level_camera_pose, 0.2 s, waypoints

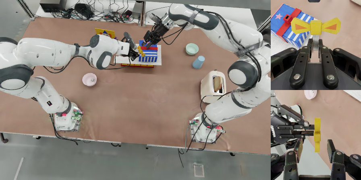R 81 789 663, -63 71 -32, 63 71 31, 45. L 24 847 633, 62 72 31, 44 1 -90, 11. Camera 1190, 2 92 40, 100 -2 0
R520697416437571468563571531045 L506712408562572531544501410011

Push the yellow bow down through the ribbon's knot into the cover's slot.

R521697415437571469564570531045 L507712408563571531544500410000
